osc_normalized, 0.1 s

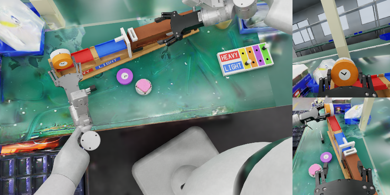R 500 -124 196, 39 82 -42, 90 -43 0, 70. L 574 196 176, 96 -20 18, -16 -96 -22, 61. Camera 192 124 948, 19 -12 -97, -53 -85 0

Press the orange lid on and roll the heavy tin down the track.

[0.000, 0.000, 0.000, 0.000, 0.000, 0.000, -1.00, 0.012, 0.000, -0.008, -0.001, -0.022, 0.004, -0.42]
